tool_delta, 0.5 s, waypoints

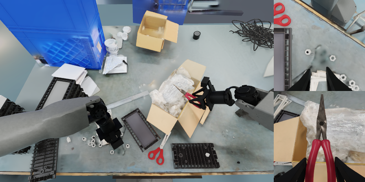R 276 584 327, -64 68 36, 56 10 82, 45. L -98 647 141, 25 90 -36, -83 0 -56, 23. Base. Head 0 58. Camera 819, 0 85 53, 100 0 0

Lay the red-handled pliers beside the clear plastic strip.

R545488544504498496493 L500500500501500500501 B500500500
